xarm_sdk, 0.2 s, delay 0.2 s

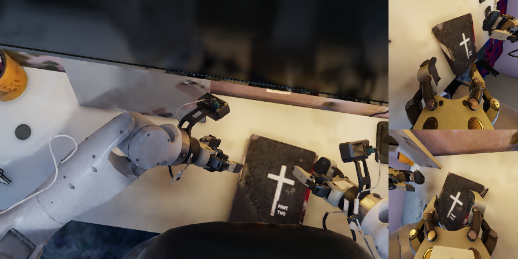R 319 -208 133, 56 60 -57, 26 -78 -57, 71. L 323 -29 139, 1 -69 -72, -46 -64 61, 71. Camera 196 32 1031, 21 2 -98, 8 -100 0
right.set_servo_cartesian([319.3, -208.2, 133.4, -135.2, -36.5, -12.1])
right.set_gripper_position(498)
left.set_servo_cartesian([323.0, -29.1, 139.3, 139.8, -18.9, -20.6])
left.set_gripper_position(499)

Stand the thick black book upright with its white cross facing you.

right.set_servo_cartesian([308.8, -230.0, 117.7, -136.2, -33.0, -12.0])
right.set_gripper_position(493)
left.set_servo_cartesian([329.5, -59.3, 125.1, 139.1, -14.5, -21.7])
left.set_gripper_position(494)
